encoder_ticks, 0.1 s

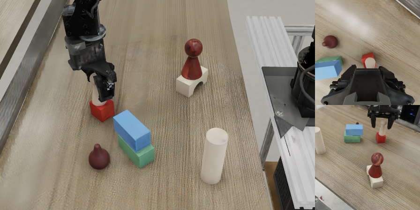R joints 7 23 1 -2 66 -26, 370 40 73, 0 0 -100, 52 -86 0, 41. Camera 266 493 460, 2 -72 -69, -100 -2 0
2131,2306,2055,2031,2804,1756,41

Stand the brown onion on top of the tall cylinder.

2142,2264,2005,2029,2881,1765,49
